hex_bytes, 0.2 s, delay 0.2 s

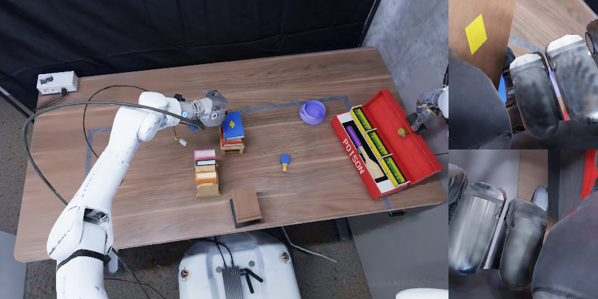R 639 858 514, 22 94 -27, -55 -11 -83, 48, tips -57 -136 240, -53 -194 241, -25 -147 137, -3 -149 134, 15 -155 126. L -49 844 566, -9 52 85, 99 1 10, 62, tips -79 131 229, -82 209 228, -35 153 129, -16 156 127, 5 164 120. Camera 1038, 0 90 44, 100 0 0

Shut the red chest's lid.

7978B17A48F386B8737898008008008008008008008008008008008008008008007A293A7AB7C87B081FCC0800800800800800800800800800800800800800800800
